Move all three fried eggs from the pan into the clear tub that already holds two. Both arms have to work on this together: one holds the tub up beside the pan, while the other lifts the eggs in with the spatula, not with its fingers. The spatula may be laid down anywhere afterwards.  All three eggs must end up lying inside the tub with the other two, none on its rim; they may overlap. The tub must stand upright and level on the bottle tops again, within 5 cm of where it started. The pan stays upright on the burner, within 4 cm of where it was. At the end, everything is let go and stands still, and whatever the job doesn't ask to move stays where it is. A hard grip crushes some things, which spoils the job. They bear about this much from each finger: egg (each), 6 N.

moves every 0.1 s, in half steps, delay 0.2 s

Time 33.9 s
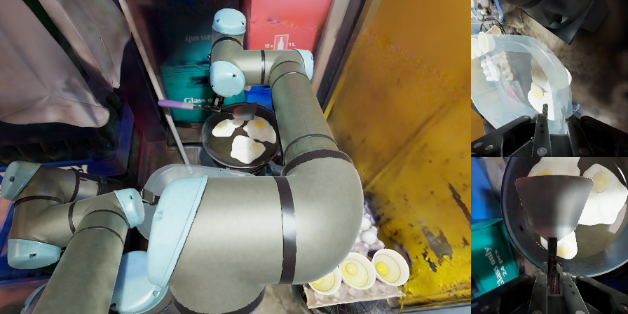C557 R486659399485599507480504402014 L447669322558579520419557512020

R479494499500510500490 L513502500
R475494499502512499490 L518504500502506499490
R478498500503512501490 L516504501502506499490
R480498497500510500490 L515502499502506499490
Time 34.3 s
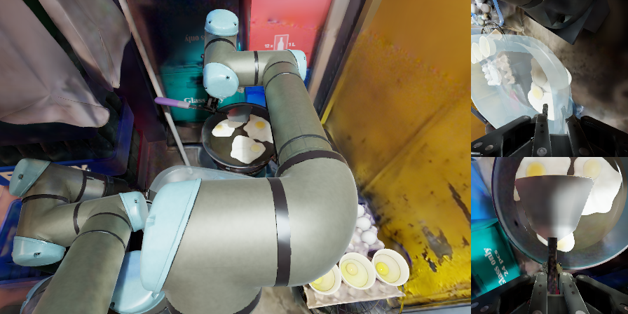C557 R482659398485599508473504404014 L450670322559579518419557515020

R481496498500510500490 L513502500
R483494498500508500490 L512502498500504500490
R485498501501508502490 L511502499
R487500497500506500490 L509500500
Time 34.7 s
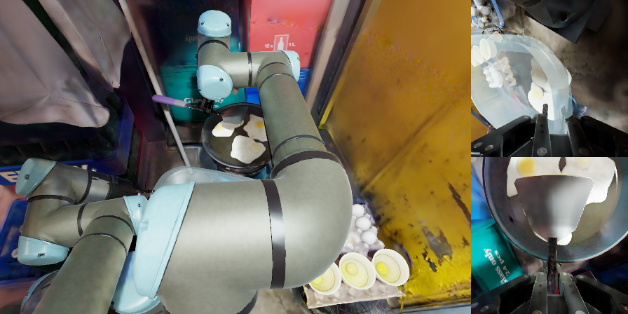C557 R478659398486599510467504406014 L453670321560578517420557517020

R488498499 L507500501
R490498498500504500490 L507500501500502500490
R491498500500504500490 L506502499
R489498501500506500490 L504500500500504500490
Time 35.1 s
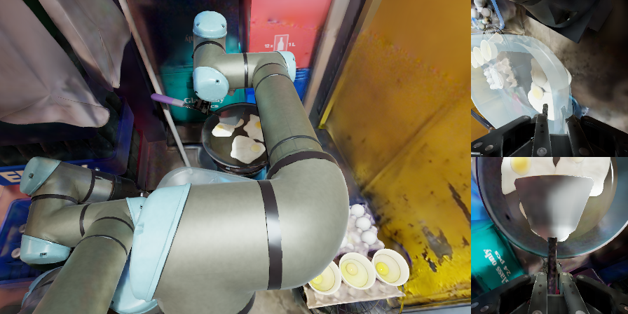C557 R476659398486599510463504407014 L454671321560578516420557518020

R489498501 L504500500
R491500500501504502490 L504500500
R493500499 L505500502
R493500499500504500490 L504500500
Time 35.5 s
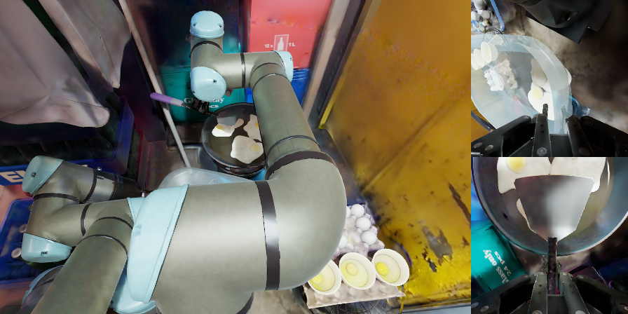C557 R475659398486599510461504408014 L455671321560579515420557520020

R494494501 L504500500500502500490
R494494501502504499490 L504502500
R493500499 L504502500
R493500499 L503500501
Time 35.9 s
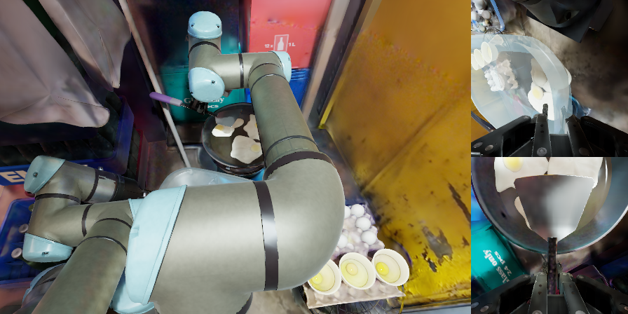C557 R474659398486598511459504409014 L456671321560579514421557520020

R493496499500502500490 L504500500500502500490
R494494501
R493496499500504500490 L504500500
R493498499 L503500501
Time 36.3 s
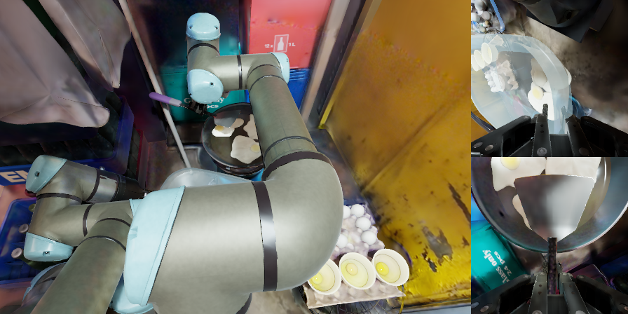C557 R473659397486598511458504409014 L457671321560579514421557521020

R493500499500504500490
R496498500
hold
hold
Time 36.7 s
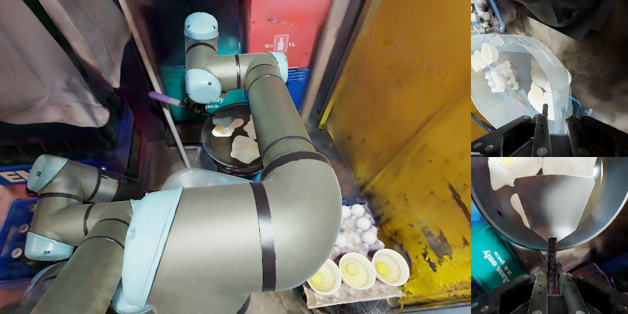C557 R472659397487598511456504410014 L457671321560579514421557521020

hold
R505496504505504506490
R508496507512510514490
R515492508520516521490
R516488510522518525490
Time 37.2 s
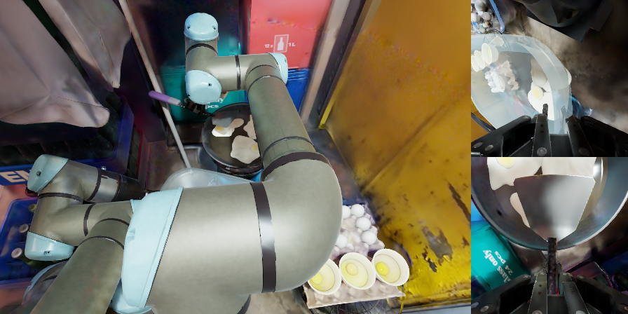C557 R472659398485598513454505411014 L457671321560579514421557521020

R519486511524518526490
R520486512523518527490
R520486512523518527490
R520486512523520527490
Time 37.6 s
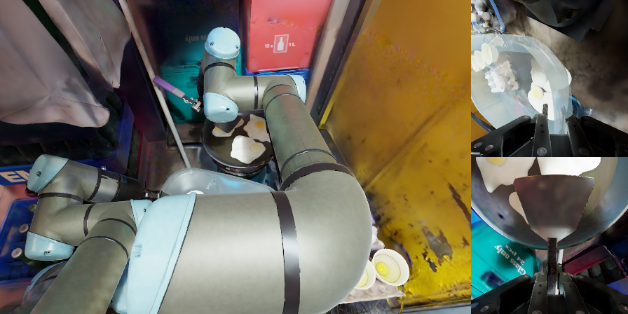C557 R475658399472592529444509418014 L457671321560579514421557521020

R520488512523520527490
R519488511524520526490
R520488512523518527490
R521488510523518527490
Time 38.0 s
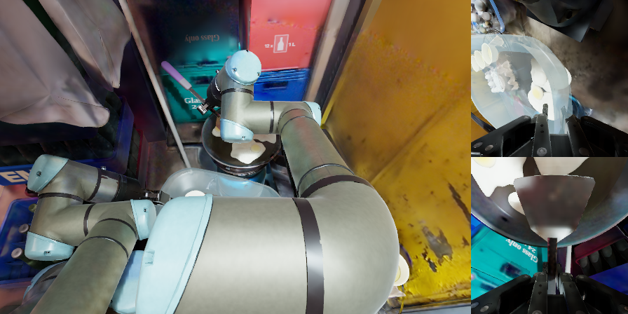C557 R478656402463581545433510427014 L457671321560579514421557521020

R522486511523518527490
R521492510522518525490
R519492511522518525490
R519494511522518525490
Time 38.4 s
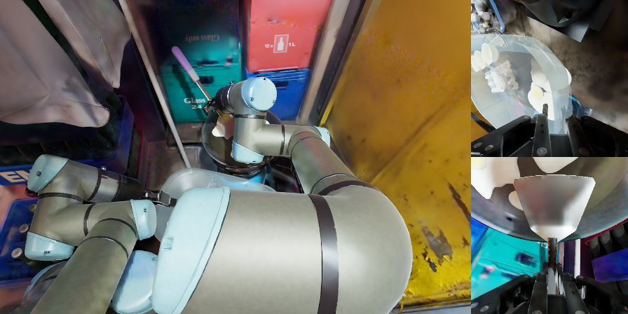C557 R482653404456564563422508438014 L457671321560579514421557521020

R515502508517514520490
R512508505512510514490
R505518502504504507490
R503524501
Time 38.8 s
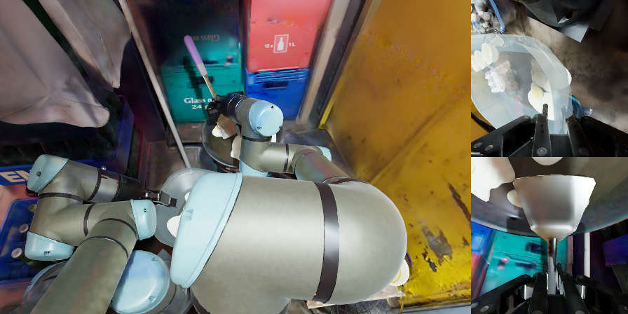C557 R485653406455551573416504446014 L457671321560579514421557521020

R507524496496502497490
R512518494493506495490
R518516491489508492490
R517510489489508492490
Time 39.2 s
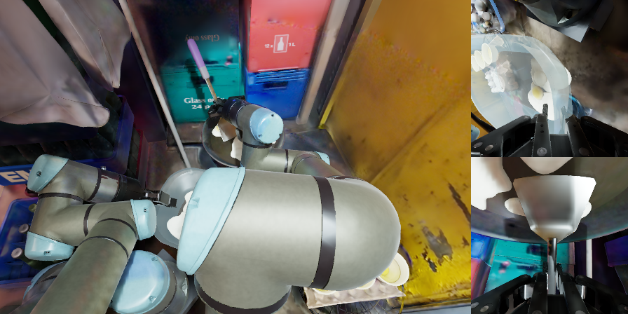C557 R486657405456550574415503447014 L457671321560579514421557521020

R519510488489508492490
R519510488487508493490
R519510488487508493490
R519510488487508493490
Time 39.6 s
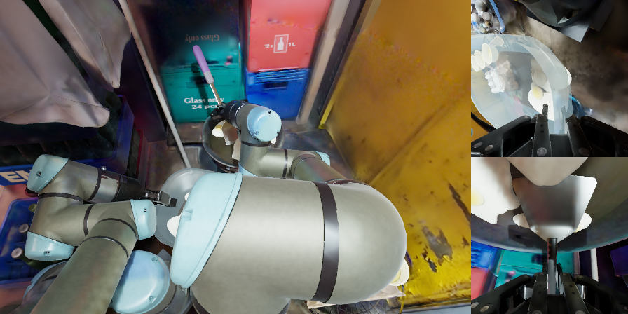C557 R490659403463558572412504452014 L457671321560579514421557521020

R522508486490508494490
R526508484491510496490
R522504486495508498490
R524500485497508499490
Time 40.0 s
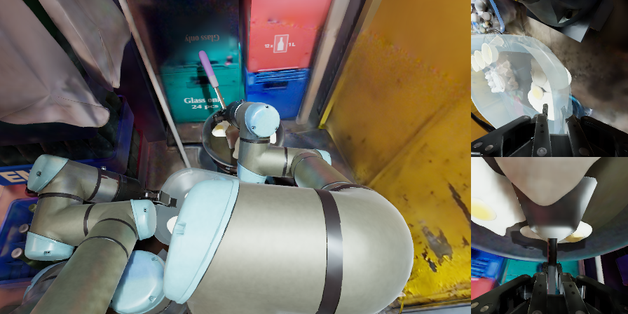C557 R493662401469565570410504456014 L457671321560579514421557521020

R523498484499508498490
R526498480499508498490
R525502483496508497490
R526506484492508497490
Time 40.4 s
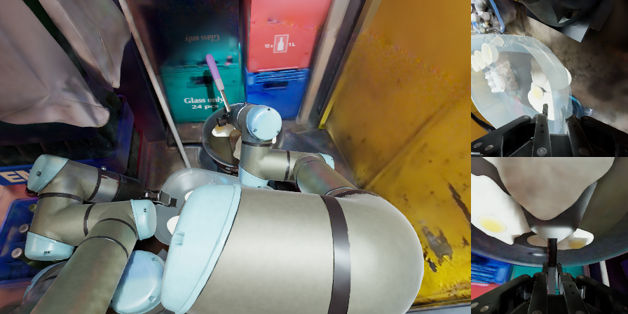C557 R497662398473567570408504461014 L457671321560579514421557521020

R523510484488508495490
R522512482488506495490
R519512479487504496490
R515510477486502494490
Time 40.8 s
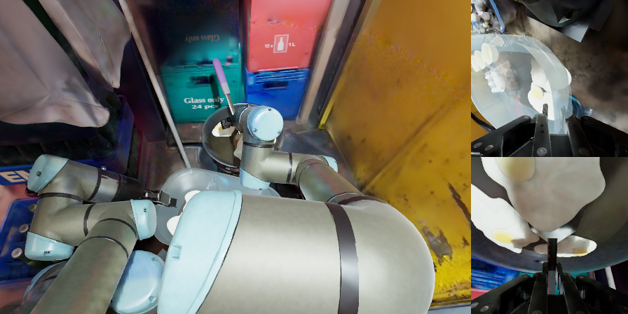C557 R502664395478571567406504465014 L457671321560579514421557521020

R513502477486500494490
R511496478486500494490
R505494488486500494490
R504492498486500494490
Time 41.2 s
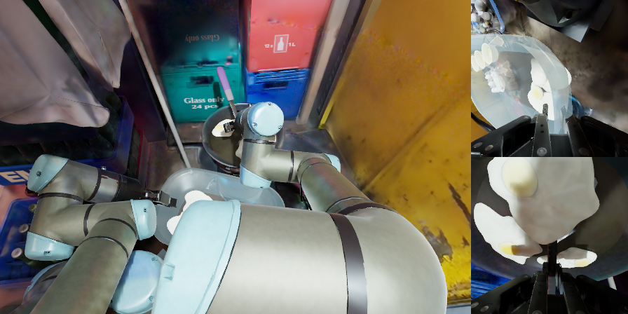C557 R504666391481577560406504466014 L457671321560579514421557521020

R498492505486498494490
R498490505486500494490
R498490505483500493490
R498490505482500491490
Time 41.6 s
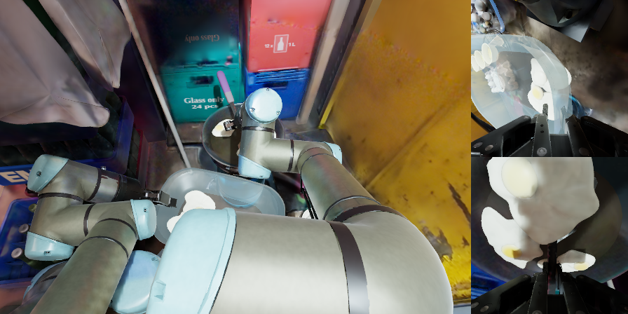C557 R505666390484584552406504465014 L457671321560579514421557521020

R498482505480500492490
R498478505480500492490
R498470505487500496490
R497468504492500497490
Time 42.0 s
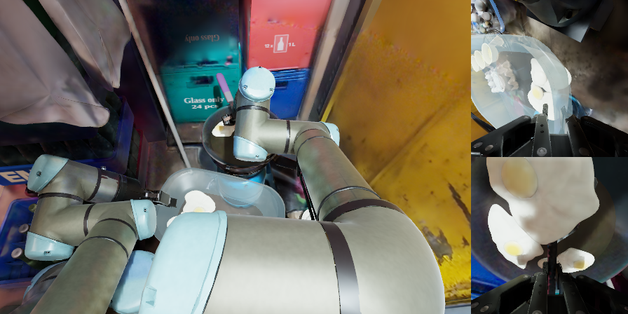C557 R505663391489590542406505465014 L457671321560579514421557521020

R498468501
R499460503
R499470503
R499480503
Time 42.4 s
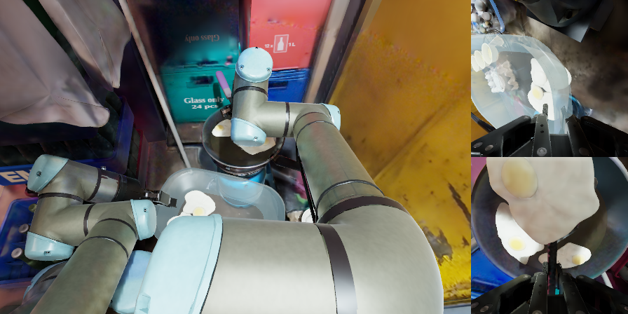C557 R504658391490592537407504465014 L457671321560579514421557521020

R499492503
R499494503
R499494503
R500496500
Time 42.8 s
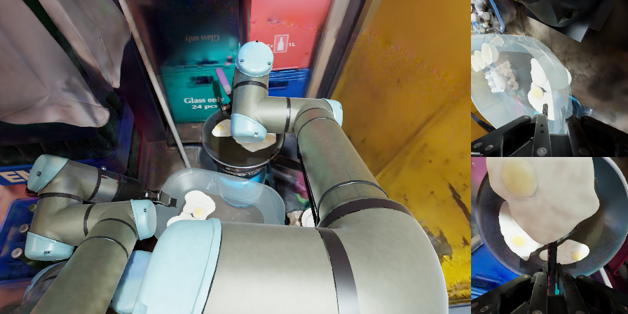C557 R504656392490592537407504465014 L457671321560579514421557521020

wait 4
R495498489500498500490
R489496479502494499490
R484494470503492501490
R485494472504492503490
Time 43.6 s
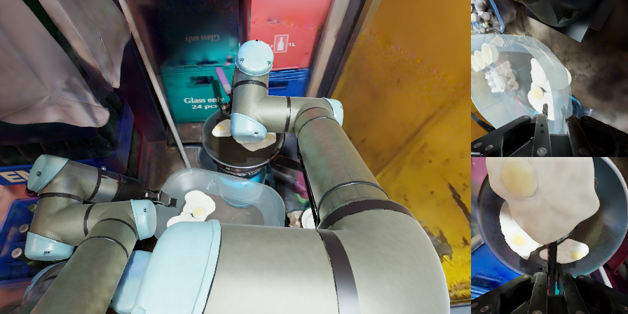C557 R504655391490592537407504464014 L457671321560579514421557521020

R485494472504494503490
R488494472503494501490
R487494471503494501490
R485494472503494501490
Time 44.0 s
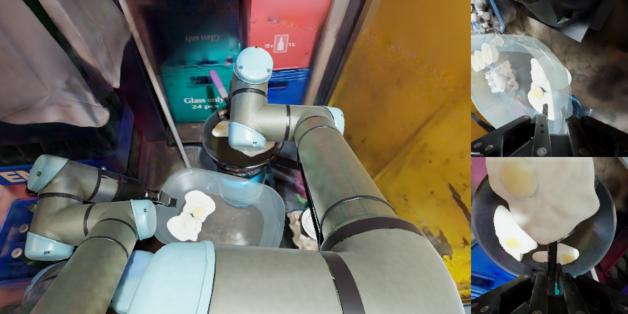C557 R501654385487591539408504460014 L457671321560579514421557521020

R484496470504494503490
R485494472504494503490
R485494472504492503490
R487494471503492501490
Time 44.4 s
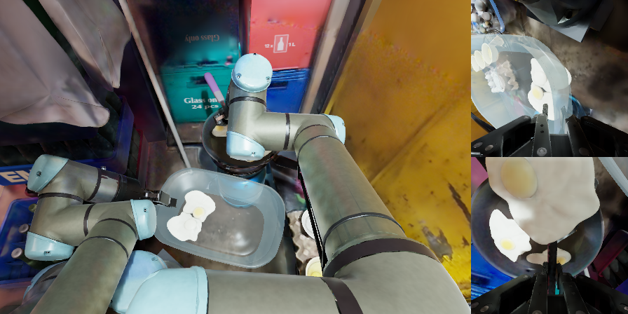C557 R499652380485591540410504457014 L457671321560579514421557521020

R487494471503492501490
R490496480
R488496481503496501490
R488498477503496501490
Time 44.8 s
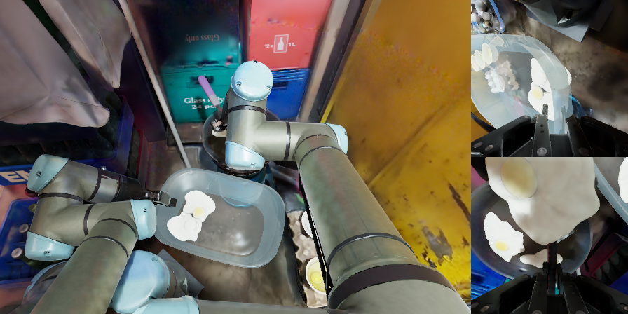C557 R497651375483590541412504453014 L457671321560579514421557521020

R484496470504494503490
R485496472504494503490
R485496472504492503490
R487496471504492503490
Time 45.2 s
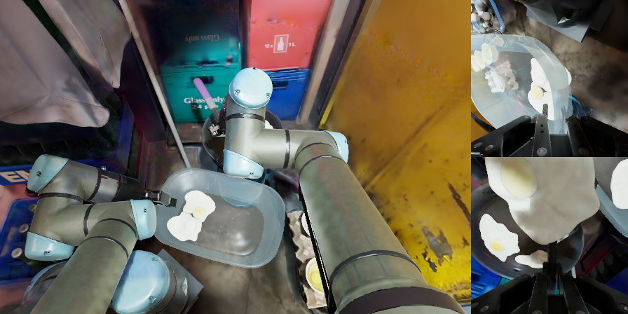C557 R494650371481589542413504451014 L457671321560579514421557521020

R484496470504492503490
R487496471504494503490
R490498480
R490498480503496501490
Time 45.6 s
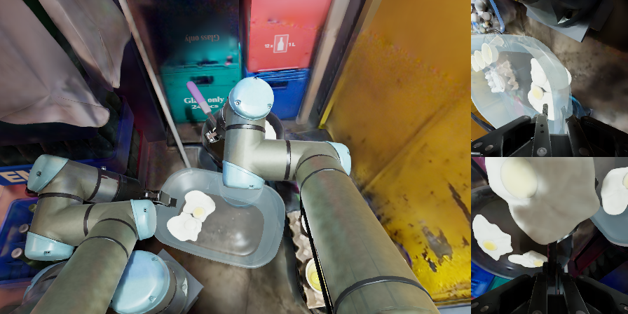C557 R492650365477588543415504447014 L457671321560579514421557521020

R488500477503496501490
R484498470504494503490
R484498470504492503490
R485498472505492504490
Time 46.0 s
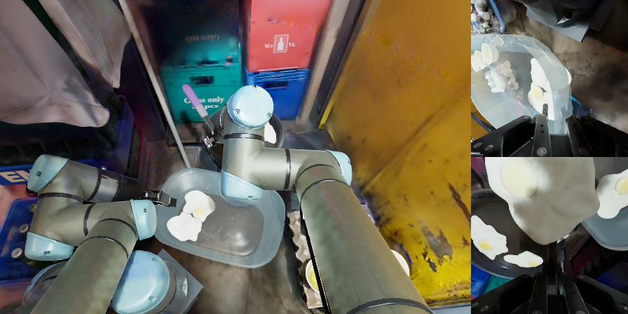C557 R490649361476587544417504445014 L457671321560579514421557521020

R487498471504492503490
R487498471504494503490
R484498470504494503490
R488500481
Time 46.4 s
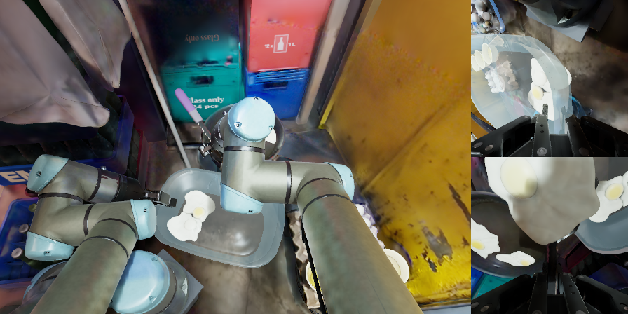C557 R487648356472585544419504441014 L457671321560579514421557521020

R490500480504496503490
R488500477504494503490
R486500469505492504490
R485500472505494504490
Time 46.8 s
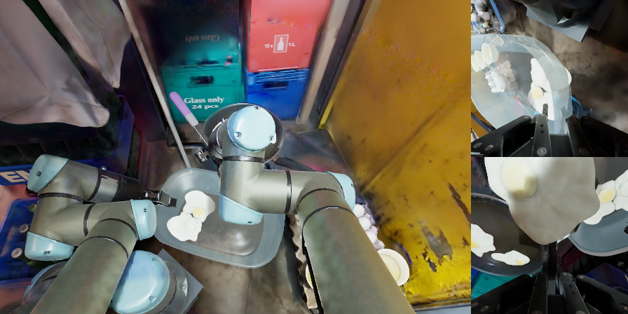C557 R485648352469584545421504439014 L457671321560579514421557521020

R487502471505494504490
R484500470504494503490
R484500470504492503490
R487500471505494504490
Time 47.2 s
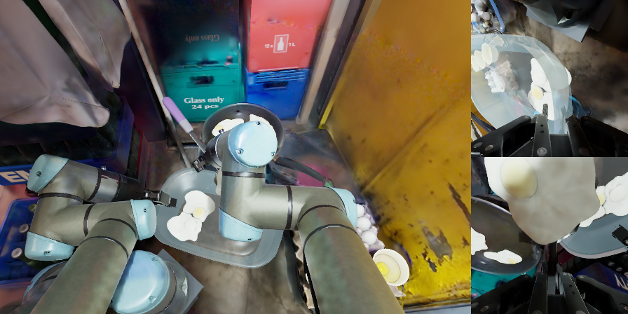C557 R482648346465582546423504436014 L457671321560579514421557521020

R490502480504496503490
R492502480504496503490
R491504478504494503490
R488504468505492506490
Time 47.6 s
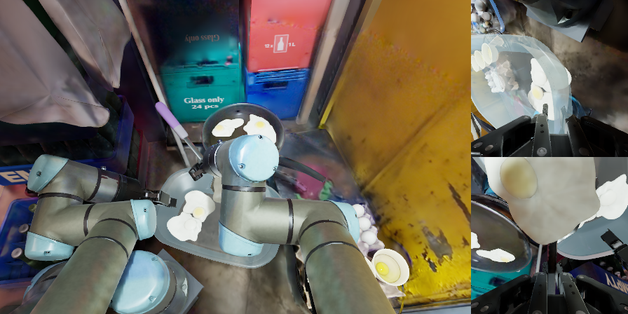C557 R480648342462580547425504434014 L457671321560579514421557521020

R489504470507494505490
R489504470507494505490
R489504470506494504490
R489504470505494504490
